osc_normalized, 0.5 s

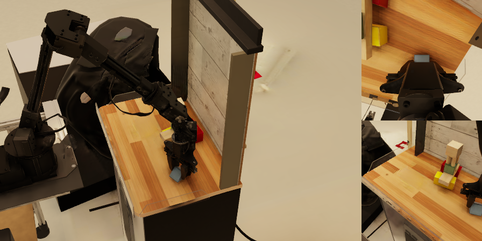R 300 -126 22, 1 -1 -100, 36 -93 1, 28. Camera 40 -763 758, 29 70 -65, 93 -38 0

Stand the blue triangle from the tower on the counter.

[-0.004, 0.004, 0.000, -0.014, 0.003, 0.001, -1.00]
